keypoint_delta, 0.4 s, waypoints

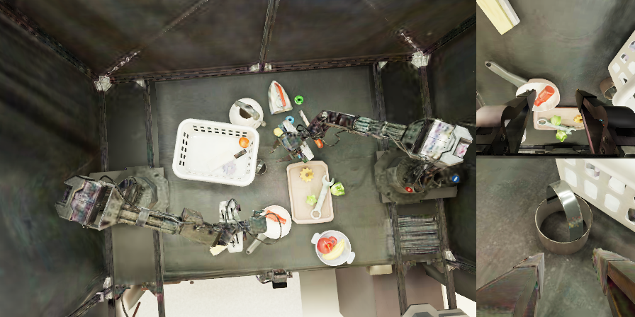R 129 1084 110, -67 58 -47, -57 0 82, 29. L 6 1043 -99, 34 93 11, -19 -4 98, 52. Camera 1172, 0 100 9, 100 0 0

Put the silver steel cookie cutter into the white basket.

R490500501499498501502497492 L500500500
